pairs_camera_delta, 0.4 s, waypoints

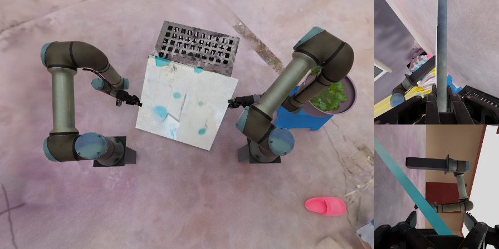R 248 -131 1282, -99 11 -9, 7 -22 -97, 88. L -323 -144 1405, 91 42 1, 18 -41 89, 19. Camera 1465, 0 -25 -97

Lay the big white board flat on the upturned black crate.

R: position x=-1 y=+2 z=-4 rotation rx=+0.3 ry=+0.0 rz=+0.0 | L: position x=+0 y=+0 z=+0 rotation rx=+0.1 ry=+0.0 rz=+0.0 grip=-19
